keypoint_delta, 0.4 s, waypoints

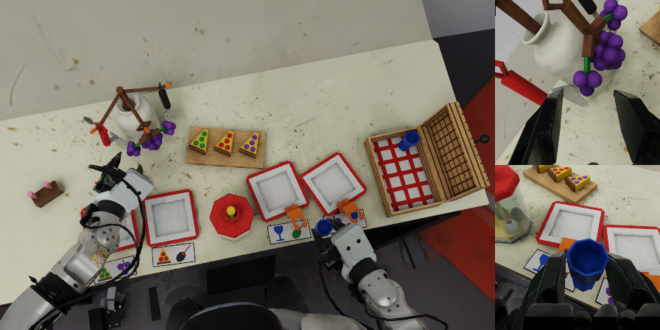R 137 833 131, -48 49 73, 82 -3 56, 30. L -220 825 250, 12 41 91, 70 61 -37, 39. Camera 935, 0 96 29, 100 0 0

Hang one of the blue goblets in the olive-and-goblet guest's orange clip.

R483514489501500498492503493 L500500500503503498497497501
